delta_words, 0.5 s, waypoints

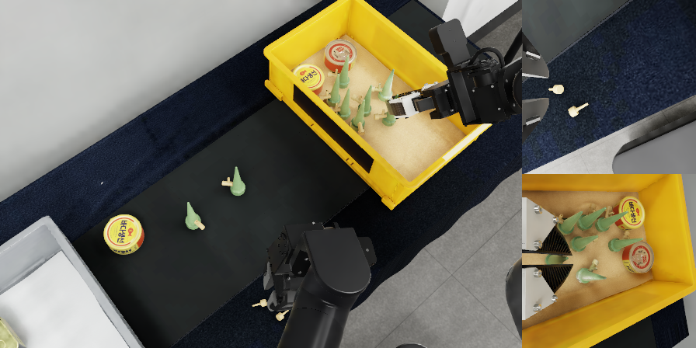R 282 1043 698, -29 83 48, 89 4 46, 13. L 16 1065 293, -25 97 -5, 18 0 -98, 25. Camera 1117, 0 89 45, 100 0 0

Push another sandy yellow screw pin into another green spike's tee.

R left 1 down 3 away 1 tipaway 0 close 13 L right 0 tipaway 0 close 1
